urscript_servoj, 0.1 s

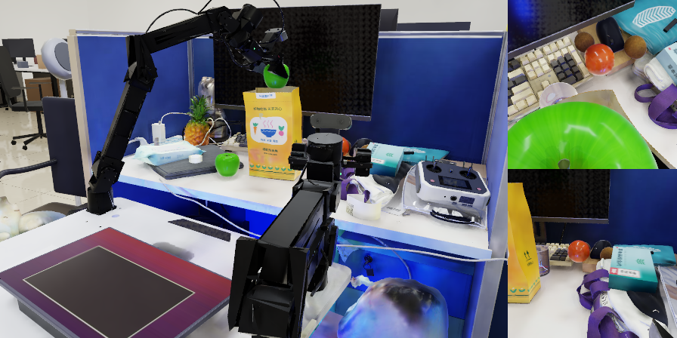R joints 13 3 2 7 -4 1, 234 -229 185, 95 29 11, 29 -96 -1, 88. L joints -27 114 133 -56 -2 0, 492 72 321, 72 -33 -62, -41 -91 1, 77. Camera -593 -567 412, 80 53 -30, 55 -83 0
servoj([0.2307, 0.0445, 0.0421, 0.1164, -0.0634, 0.0106]) # right
rq_move(0) # right
servoj([-0.4766, 1.9948, 2.3185, -0.9700, -0.0314, -0.0065]) # left
rq_move(31) # left

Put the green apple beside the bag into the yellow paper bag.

servoj([-0.4709, 2.0021, 2.3041, -0.9391, -0.0275, 0.0000]) # left
rq_move(149) # left
